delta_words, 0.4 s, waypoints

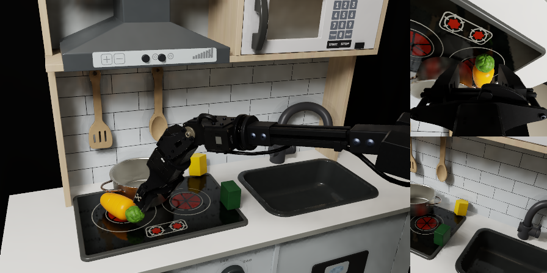R -73 332 525, -44 85 30, -58 -1 -81, 49. Camera 467, 1 39 92, 100 -3 0

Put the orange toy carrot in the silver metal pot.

R left 27 down 45 away 12 ccw 1 close 1
